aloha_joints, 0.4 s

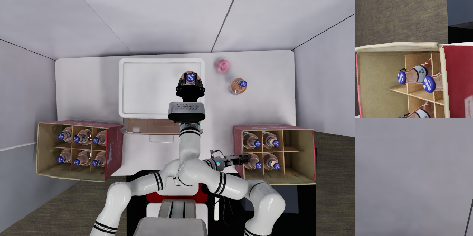R joints 90 78 -128 -76 43 82 73, 588 -79 501, 82 -4 -57, -5 -100 0, 27. L joints -93 -115 151 54 -100 -21 114, 289 -290 260, 5 -77 -64, -3 64 -77, 18. Camera 483 -62 1400, -2 3 -100, -2 -100 -3
[-1.622, -2.007, 2.642, 0.946, -1.746, -0.369, 1.986, 0.30, 1.569, 1.369, -2.235, -1.326, 0.744, 1.424, 1.266, 0.44]

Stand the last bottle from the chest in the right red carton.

[-1.623, -2.006, 2.644, 0.945, -1.748, -0.377, 1.984, 0.00, 1.592, 1.352, -2.225, -1.311, 0.769, 1.432, 1.245, 0.00]
